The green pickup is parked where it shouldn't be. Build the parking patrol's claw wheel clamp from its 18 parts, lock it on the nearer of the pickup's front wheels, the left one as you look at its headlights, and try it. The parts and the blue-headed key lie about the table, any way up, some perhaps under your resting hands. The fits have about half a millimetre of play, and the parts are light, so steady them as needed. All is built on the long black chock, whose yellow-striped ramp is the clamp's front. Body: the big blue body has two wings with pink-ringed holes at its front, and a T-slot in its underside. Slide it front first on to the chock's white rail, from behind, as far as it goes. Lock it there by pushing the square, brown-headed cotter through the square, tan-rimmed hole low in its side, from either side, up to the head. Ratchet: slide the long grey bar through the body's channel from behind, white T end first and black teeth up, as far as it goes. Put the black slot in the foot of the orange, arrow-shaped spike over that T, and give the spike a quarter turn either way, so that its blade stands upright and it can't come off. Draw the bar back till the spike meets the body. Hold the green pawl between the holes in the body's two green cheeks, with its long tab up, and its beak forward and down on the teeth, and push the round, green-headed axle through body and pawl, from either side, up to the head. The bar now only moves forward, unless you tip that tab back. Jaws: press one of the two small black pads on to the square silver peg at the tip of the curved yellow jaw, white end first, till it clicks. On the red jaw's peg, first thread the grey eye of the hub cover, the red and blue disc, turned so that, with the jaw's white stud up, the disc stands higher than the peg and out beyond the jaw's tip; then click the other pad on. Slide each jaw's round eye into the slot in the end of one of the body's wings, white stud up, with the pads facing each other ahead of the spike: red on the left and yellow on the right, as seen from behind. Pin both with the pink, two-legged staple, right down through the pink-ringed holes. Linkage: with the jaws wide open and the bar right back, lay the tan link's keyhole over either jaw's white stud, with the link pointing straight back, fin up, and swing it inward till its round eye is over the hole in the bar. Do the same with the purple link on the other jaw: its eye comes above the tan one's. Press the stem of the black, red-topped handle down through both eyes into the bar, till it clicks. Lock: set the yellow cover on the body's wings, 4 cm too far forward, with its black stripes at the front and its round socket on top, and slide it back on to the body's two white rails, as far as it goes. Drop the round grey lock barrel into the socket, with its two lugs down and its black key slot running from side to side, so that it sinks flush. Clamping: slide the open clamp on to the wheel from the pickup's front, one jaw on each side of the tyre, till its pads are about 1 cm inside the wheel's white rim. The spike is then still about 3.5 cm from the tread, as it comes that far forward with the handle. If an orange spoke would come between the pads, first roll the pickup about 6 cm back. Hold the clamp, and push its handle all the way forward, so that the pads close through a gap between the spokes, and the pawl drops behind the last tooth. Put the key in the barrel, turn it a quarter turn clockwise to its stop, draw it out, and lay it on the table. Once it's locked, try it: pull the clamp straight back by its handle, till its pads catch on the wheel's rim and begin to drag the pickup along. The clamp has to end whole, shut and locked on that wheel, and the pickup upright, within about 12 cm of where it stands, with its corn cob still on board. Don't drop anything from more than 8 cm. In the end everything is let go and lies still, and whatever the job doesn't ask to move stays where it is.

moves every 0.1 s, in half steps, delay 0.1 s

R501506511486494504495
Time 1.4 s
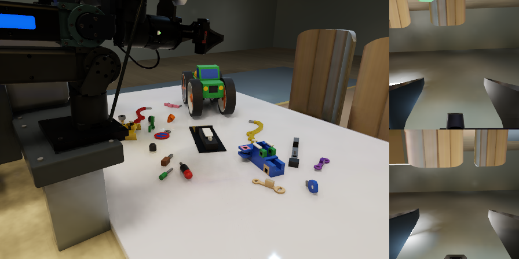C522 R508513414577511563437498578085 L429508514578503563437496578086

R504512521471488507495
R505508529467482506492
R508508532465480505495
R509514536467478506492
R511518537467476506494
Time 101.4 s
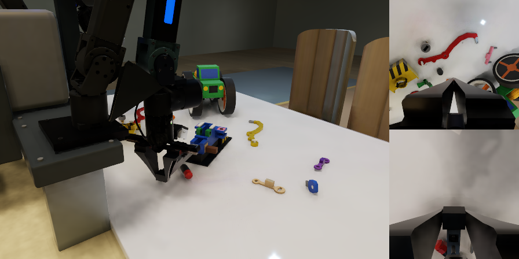C522 R482587392500600501408500539026 L424545517532591526534463587000

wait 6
R502500504
R503500505
R502500504
hold
hold
hold
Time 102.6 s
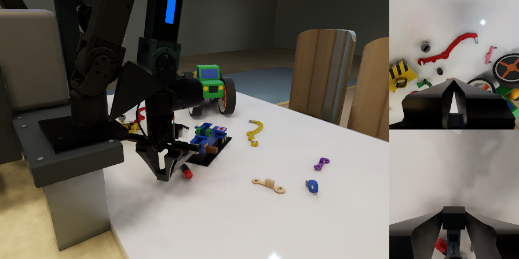C522 R483587393500600501408500539026 L424545517532591526534463587000

hold
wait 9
R503500503
R503500505
R502500504
hold
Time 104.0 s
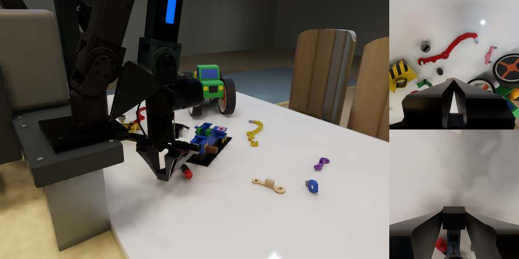C522 R483587393500600501408499539026 L424545517532591526534463587000

hold
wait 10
R502500504
R503500505
R502500504
hold
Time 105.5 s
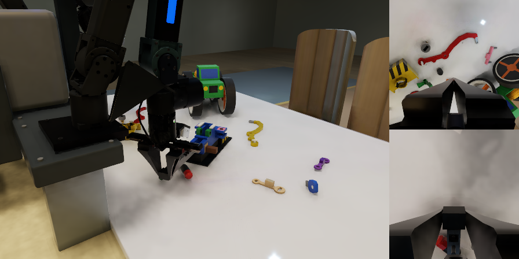C522 R484587394501600501408500539026 L424545517532591526534463587000

hold
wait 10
R502500504
R504500508
R502500507
hold
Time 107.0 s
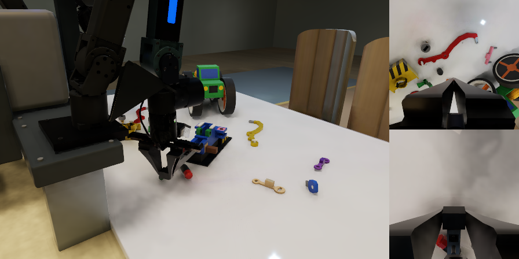C522 R484587395500600501408500539026 L424545517532591526534463587000

hold
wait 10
R502500504
R504500508
R502500507
R502500504
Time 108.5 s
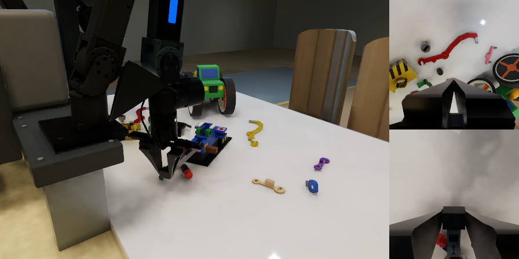C522 R484587396500600501408499540026 L424545517532591526534463587000

hold
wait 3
R507500513
R511500522
R515500530
R511498527
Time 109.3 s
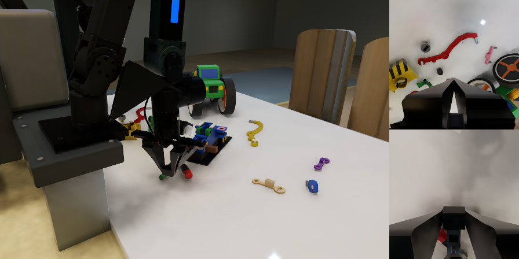C522 R486587399500600501408500538026 L424545517532591526534463587000

R508498522500504503490
R508500522
R510500526
R513500528
R513500528
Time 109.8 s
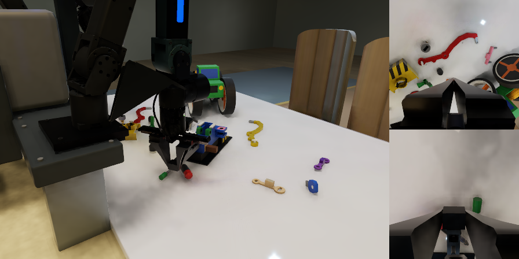C522 R488587405499600501408499539026 L424545517532591526534463587000

R511500527
R506498518
R506498515
R507500516
R509500518
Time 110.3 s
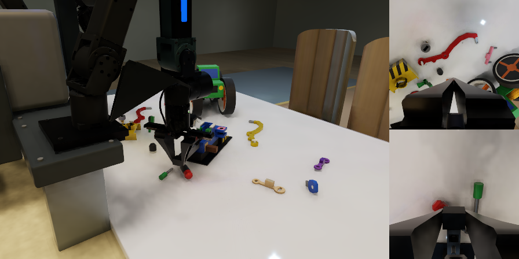C522 R491587410499600501408499539026 L424545517532591526534463587000

R504500508
R504500508
R505500509
R506500512
R506500512
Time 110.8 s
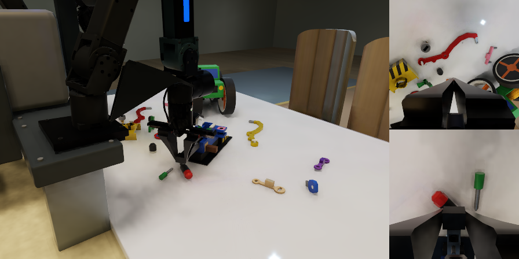C522 R492587413499600502408499539026 L424545517532591526534463587000

R504500508
hold
hold
hold
R500500497500502500514
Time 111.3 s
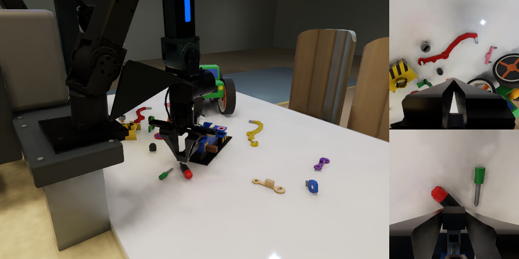C522 R493587415499600502408499540026 L424545517532591526534463587000

R500500497500502500512
R500500497500500500508
hold
R503500497
R503500497
R499500489
R497500482
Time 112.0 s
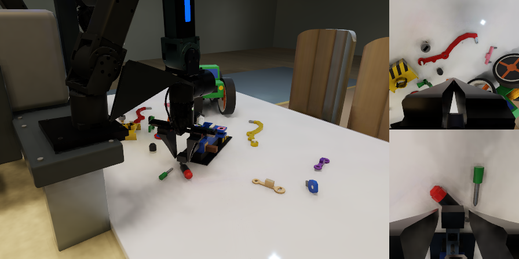C522 R492587415499600502408498540037 L424545517532591526534463587000

R495500481
R500500487
R500500487
R497500485
R495498483
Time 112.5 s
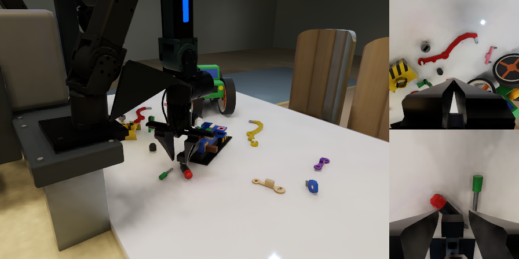C522 R491587412499600502408498539037 L424545517532591526534463587000

R499498489
R502500494
R503500497
R503500497
R501500496
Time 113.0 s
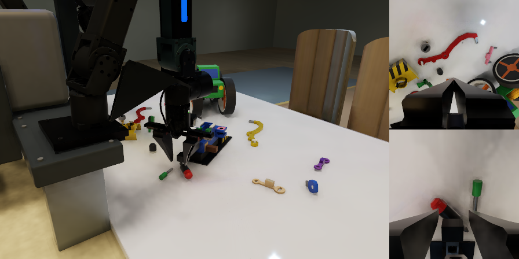C522 R490587411499600502408498539037 L424545517532591526534463587000

R501500496
R501500496
R502500494
R502500494
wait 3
R501500498498500499463
R501500498498500499463
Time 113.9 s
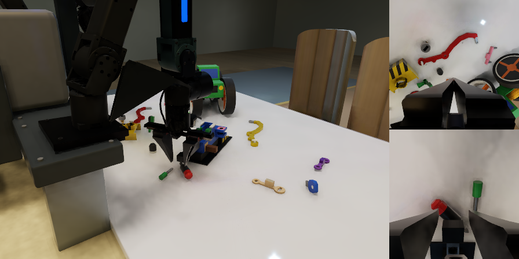C522 R490587410499600502408498540029 L424545517532591526534463587000

R501500498498502499478
hold
hold
hold
hold
R505500507
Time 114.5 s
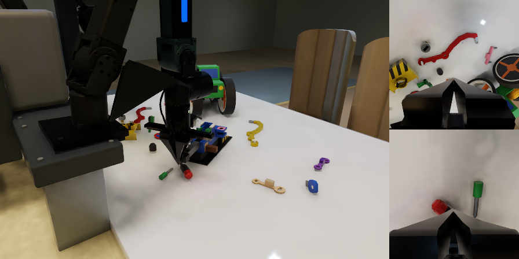C522 R490587410499600502408499540000 L424545517532591526534463587000

R507498516
R511500524
R512500530
R515500535
R517500539
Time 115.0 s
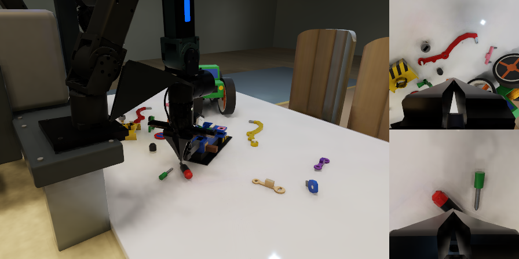C522 R493587415500600501408499540000 L424545517532591526534463587000

R512500533
R510500529
R509500528
R508502525
R506502521
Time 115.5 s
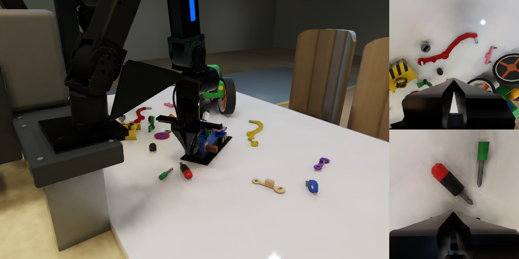C522 R496587422500600501408500540000 L424545517532591526533463587000

R504502511
R502502510
R504502511
R506500515
R506500515
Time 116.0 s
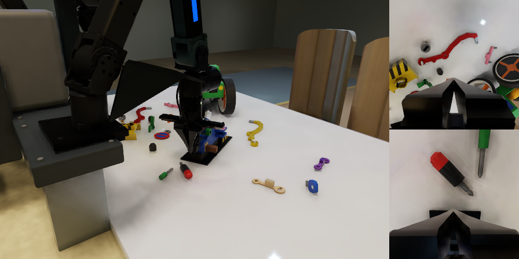C522 R498587425500600501408499540000 L424545517532591526533463587000

R503502513
R499502507
R500502503
hold
hold
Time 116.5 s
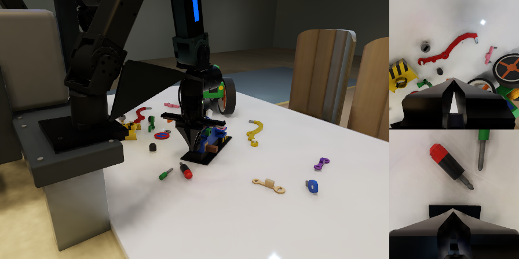C522 R498587427500600501408499540000 L424545517532591526534463587000

R499502507
R500502513502498501500
R500502510
R499500507
R501500508
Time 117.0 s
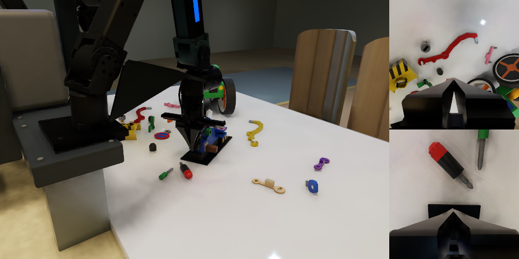C522 R498587428499600501408499540000 L424545517532591526534463587000

R501500508
R501500508
R501500508
R501500508
R501500508
R502500507
R502500507
R502500507
R501500506
R502500507
R500474497 L519508508497486497514
R499450489501502498500 L539518516494472495507
R509434479504508495500 L546518519495466491505
R515434469505516494500 L545516518498466490500
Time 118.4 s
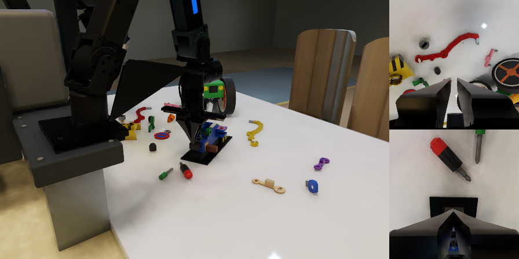C522 R499581429501600505408499540000 L428548518531592525525467591008

R517440463505518497500 L540514514498470490500
R519440461508520493500 L540516514498470490505
R517440460509520492500 L542520511498468490505
R516446461508520493500 L539518509499470492500
R513448459509522492500 L541520507498470490505
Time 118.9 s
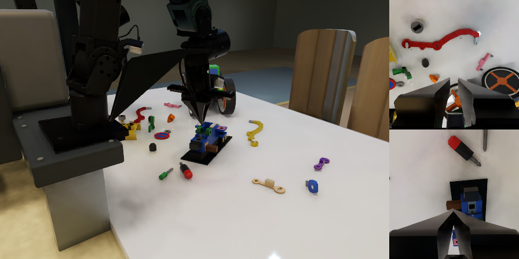C522 R505565424510598515415501552000 L437553519530591529502469595011

R511444452510524490500 L543524507499468489500
R508452458509520492500 L539522506500472490500
R505454455509520492500 L540522504499470489500
R502452447510522490500 L546528501499466486500
R501462454508520491500 L536524500499472489500
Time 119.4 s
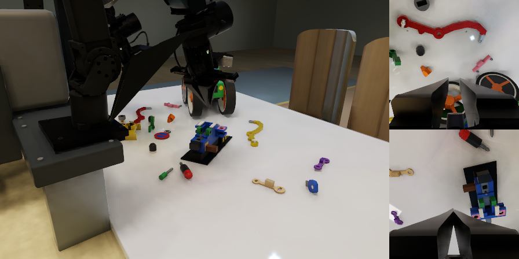C522 R509552416522594524424501565000 L447559519529590532479473594015

R497470459506518492500 L538526497500470487508
R496470458508520491500 L546534494500464484508
R496480466504514495500 L551542485498462480506
R494498482500508500500 L551544485498460477500
R493506489 L548544482499460476500
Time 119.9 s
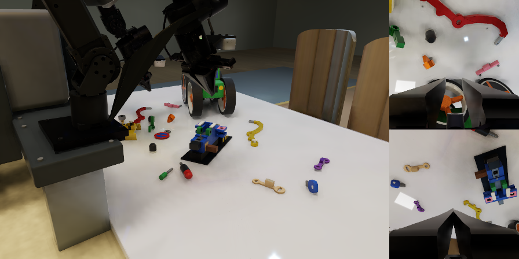C522 R510544410533590528433501574000 L457568515530588536455480587024

R495504491 L545546480499458476500
R498502490 L541546474499460476500
R498504490 L536544475499462476500
R496504492 L521526486500472484500
R496504492 L515526497500478487500
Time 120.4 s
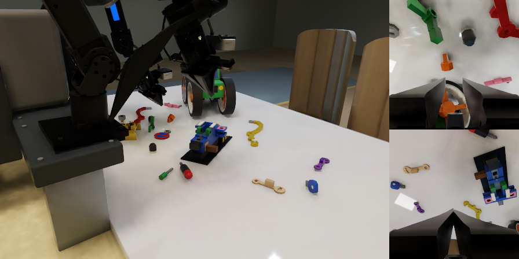C522 R510544410533590528433501574000 L467580508534585541431493572024

R498504490 L513530500502482488500
R498504490 L510536498502484491500
R498502493 L511526499502486491500
R498504493 L505512504502490494500
R498504490 L501512508504494498500
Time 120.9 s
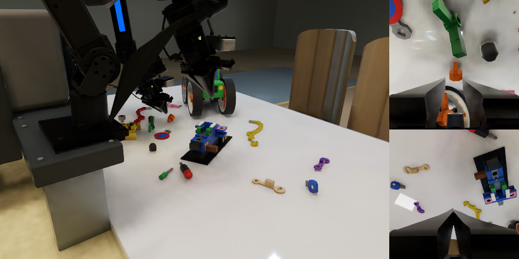C522 R510544410533590528433501574000 L471586506535583543423500564024

R499502492 L501514511506496499500
R499502492 L497516513504496501500
R499502492 L497514513
R499502492 L497516513
R498502493 L498516512
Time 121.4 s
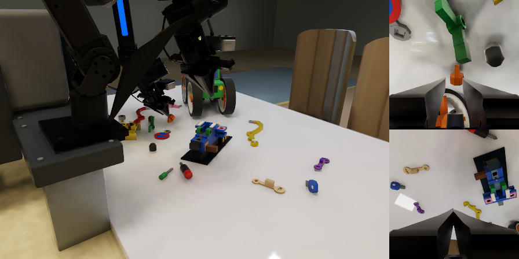C522 R510544410533590528433501574000 L472589507536583543422501563024

R498502493 L497512510
R498502493 L497506507
R498502490 L495504506
R499502492 L493502505
R498504493 L493502505
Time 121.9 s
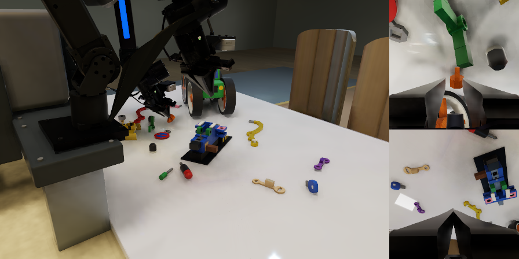C522 R510544409533590528433501574000 L473591508536583544422501562024

R498504493 L493502505
R498504493 L493502505
R499502494 L493502505
R499502494 L493502505
R499502494 L493502505
R499502494 L495502503
R499502494 L496502502
R499502494
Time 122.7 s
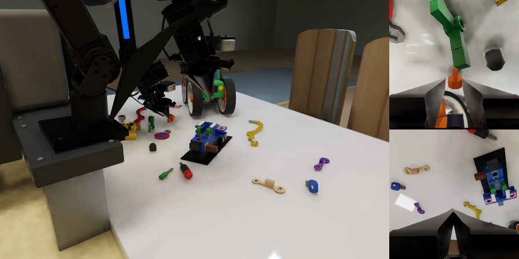C522 R509544409533590528433501574000 L472591508535582545421500562024

R498502496
hold
hold
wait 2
L505510504
L509520508
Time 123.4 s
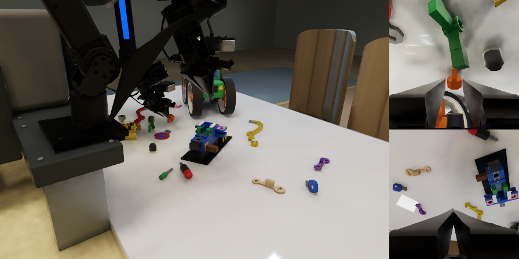C522 R509544409533590527434502575000 L472592508535582545421499562024

L511522509
L511516506500502497500
L509512505
L509510505
L510512503
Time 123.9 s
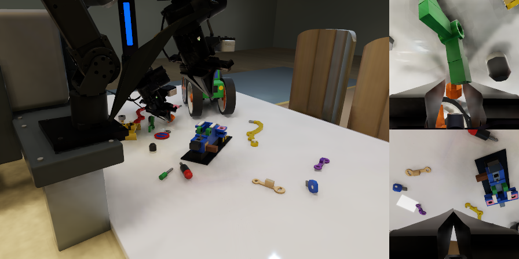C522 R509544409533591527434502575000 L473596510535582546421499562024

L510512503
L509510502
L504508498
L498506496
L497506495497502503476
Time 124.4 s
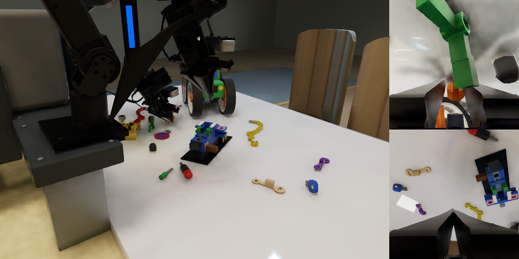C522 R509544409533591527434502575000 L475597512536581546421500562024

L497506495497502503476
L497508495497500503489
L497506495497500503494
L494506495496500502494
L494508495496500502494
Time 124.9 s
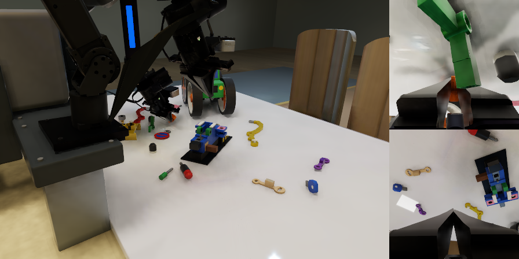C522 R509544409533591527434502575000 L476597512536581547421499562008

L495506493
L495506493
L494506495
L494508495
L494506495
L495506493
L495508493
L494508495
L494506495
L494506495
L495506493
L495506493
L494506495
L498482496499504502494
L504456495499506502494
L517462488497522500494
L525482479494536501494
L518504471493544502494
L524502470496546499494
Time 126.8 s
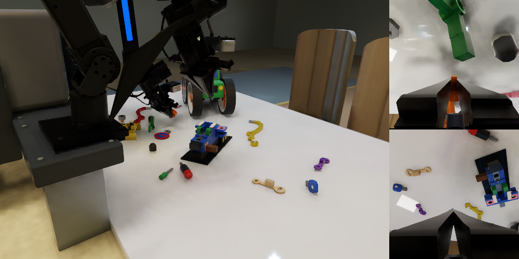C522 R509544409533591527434502575000 L477592510541582540431499572007

L528500471497546495494
L525500469498546493494
L524500468499548494494
L524496468501548493494
L524494468502546491494
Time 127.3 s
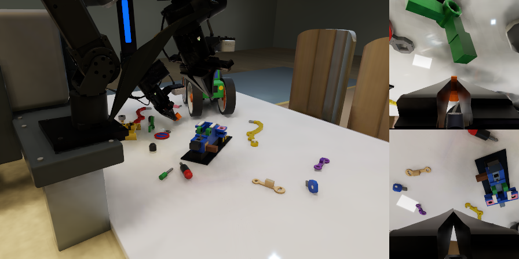C522 R509544409533591527434502575000 L481593504553581523460501592008

L521492468503546490494
R497502523503496513514 L519490467504546488494
R491504546508490525508 L519488467504546485494
R484504567515488533507 L516486467505546484494
R481504572517490537500 L516486467505546484494
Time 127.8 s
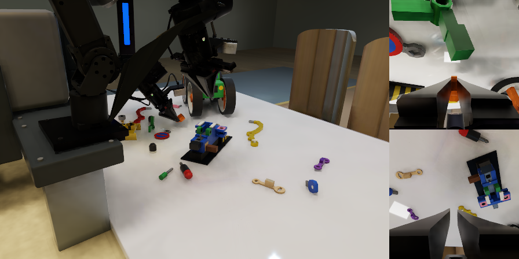C522 R509545413523593530432494573008 L485591498564577506493498600008

R476506571514490540508 L515484466508546483494
R475508570514492540506 L512482466509544482494
R473508568513492541509 L512480466508544481494
R473508568513494541506 L511478468509544479494
R472510567513494541509 L506476467510544478494
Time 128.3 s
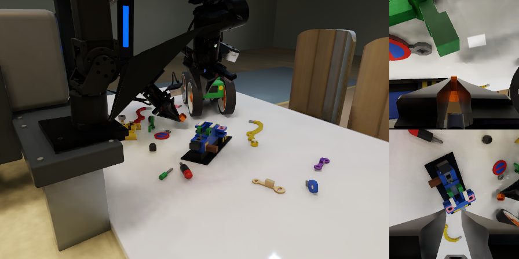C522 R504547430492592539434466566019 L487589492572569490524489596008

R468512564510494542507 L505476465510542478494
R468512562509496543509 L505476465509542476494
R468512562508498545506 L504476467510542475494
R467514560506498543506 L499474466512540476494
R463516558506498543500 L498474465513540474494
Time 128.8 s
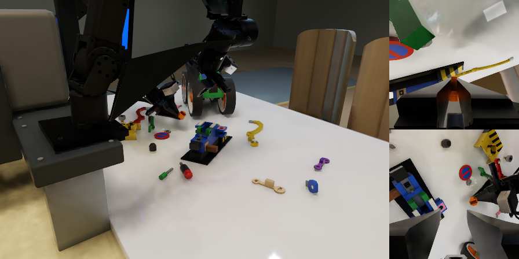C522 R499551445463581545447442562033 L487585487577559474548474584008

R463518555505500545500 L496472466511540473494
R464518554504502547500 L492472468513538472494
R464520551502502545500 L491472467513538472494
R463520549502502545500 L491472467513538472494
R457526547500502541500 L490472468512538469494
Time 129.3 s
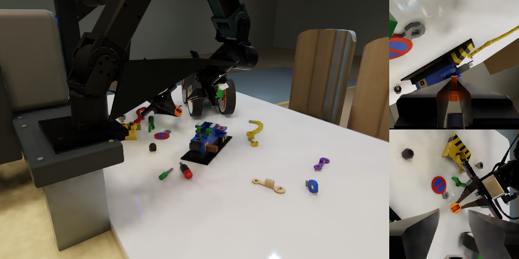C522 R492557458439564547470426561035 L486580481578548460561453564008

R454526545499502533500 L485474470513534472494
R466518529499502520500 L489480476508524481494
R473514524501502511500 L488480477505524481494
R475516521502502507500 L486478476506526479494
R473518517 L485480477505524481493
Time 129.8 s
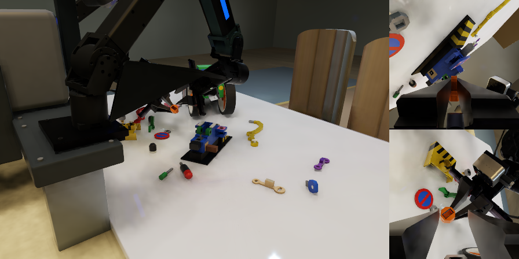C522 R485562466430553547483423561035 L485575477577538449562436546008

R482510509 L485480477506524479494
R492504504 L484482479508524478494
R496502499 L484482479506522479493
R494502498 L487486482502516488494
R494502498 L488488483502514488493
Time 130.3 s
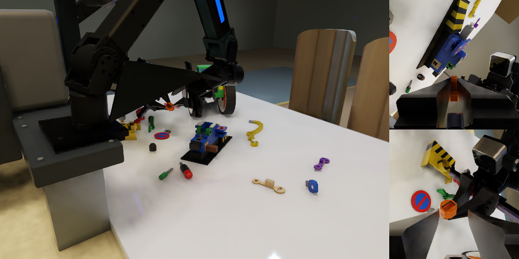C522 R482563468430553548483423561035 L482572474575531442557424532008

R494502498 L485488483503516487494
R494502498 L484484482503518484493
R494502498 L484484482503518484493
R494502498 L487488484500514490494
R496502499 L490494490498510496493
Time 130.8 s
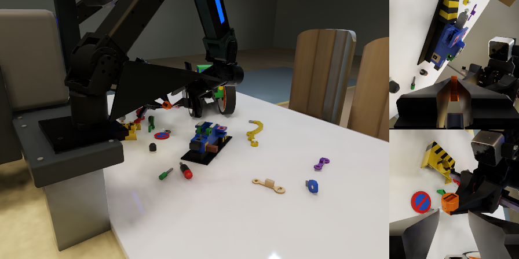C522 R482564468429552548484423561035 L481570473573526437550417523008

L492496491497506500493
L492496491496506502494
L493498492496506502493
L493496492494504501493
L493496492494504501493
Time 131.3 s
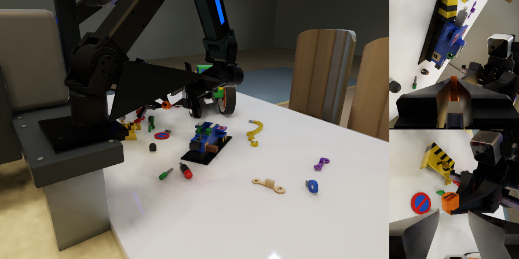C522 R482564467429552548485422561035 L480570472572526436549416522008

L493496492494504501493
L493496492496506502493
L493496492495506503493
L493496492495506503493
L493496492494504501493
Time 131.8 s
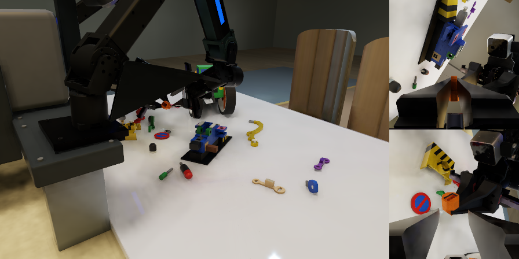C522 R482564467429551548485422561035 L480570472572526436550416522008

L495496491494504501493
L493496492494504501493
L493496492496506502493
L492496491496506502493
L492498491495506503493
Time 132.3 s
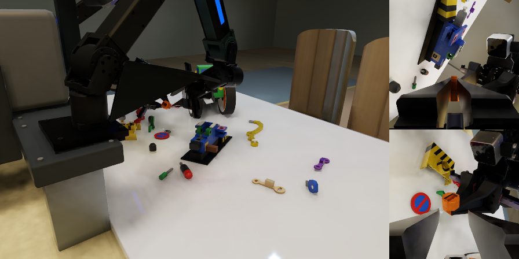C522 R482564467429551548485422561035 L480570472573526436549416522008

L493496492494504501493
L493494492494504501493
L493494492494504501493
L493496492495506503493
L493496492495506503493
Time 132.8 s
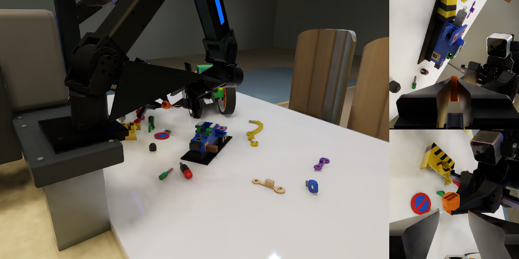C522 R482564467429551548485422561035 L480570472573526436549416522008

L495496491496506502493
L495496491494504501493
L495496491494504501493
L493496492494504501493
L492498491496506502493
